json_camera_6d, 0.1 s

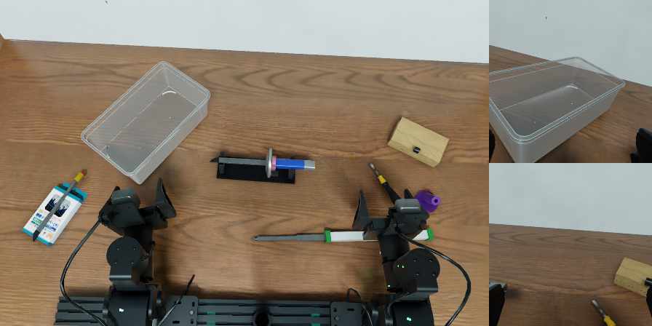R 296 69 786, 0 -88 47, 100 -2 -4, 92. L -222 52 781, -12 -86 49, 98 -20 -10, 92. Camera 933, 2 -41 -91
{"right": {"position": [0.296, 0.069, 0.786], "rotation": [-0.045, -0.473, -0.880, 0.999, -0.022, -0.039], "gripper": 0.092}, "left": {"position": [-0.222, 0.052, 0.781], "rotation": [-0.183, -0.466, -0.866, 0.975, -0.197, -0.101], "gripper": 0.092}}

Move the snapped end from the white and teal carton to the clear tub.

{"right": {"position": [0.301, 0.062, 0.786], "rotation": [-0.034, -0.495, -0.868, 0.999, -0.007, -0.036], "gripper": 0.052}, "left": {"position": [-0.228, 0.052, 0.778], "rotation": [-0.144, -0.495, -0.857, 0.981, -0.187, -0.057], "gripper": 0.053}}
